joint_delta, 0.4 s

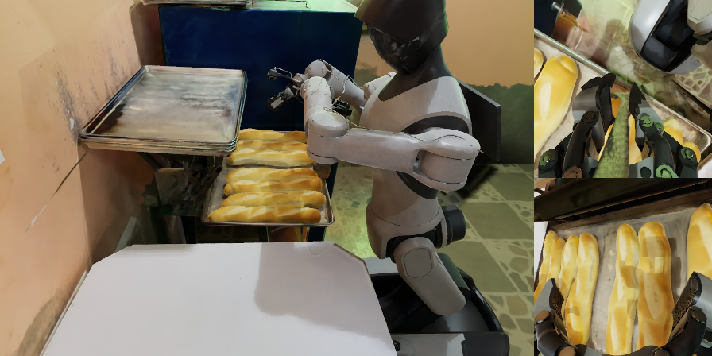R joints -105 -36 139 -121 0 10 65, 410 -411 218, 80 31 -52, 8 -90 -42, 121. L joints -12 -107 -3 -79 -2 -52 -67, 174 -222 148, -33 -21 -92, -54 84 0, 14. Camera 435 916 786, -1 -82 -57, -100 1 0

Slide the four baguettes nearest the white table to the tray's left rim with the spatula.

L509505503514507485504486
